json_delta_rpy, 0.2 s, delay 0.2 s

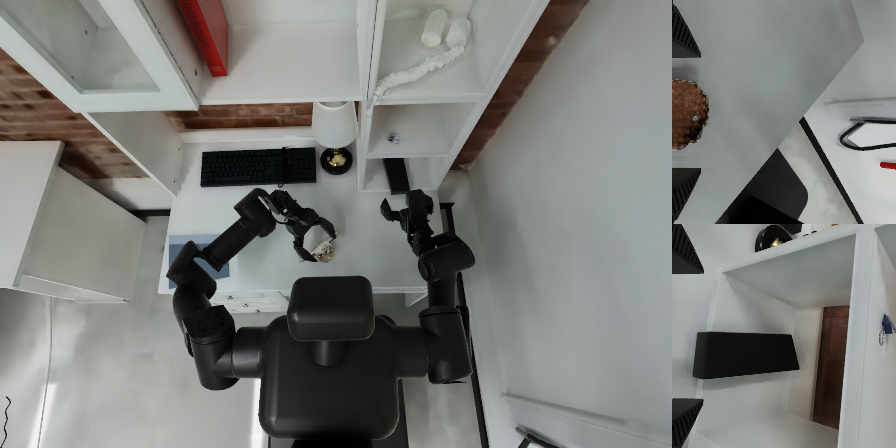R 486 -240 112, 81 11 -58, 15 -99 3, 108. L 328 19 22, -44 -55 -71, -78 63 -1, 96. Camera 1 -21 1154, 35 0 -94, -3 -100 -1

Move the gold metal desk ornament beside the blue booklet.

{"left": {"position": {"x": 0.5, "y": 0.4, "z": 0.8}, "grip": 0.46}}
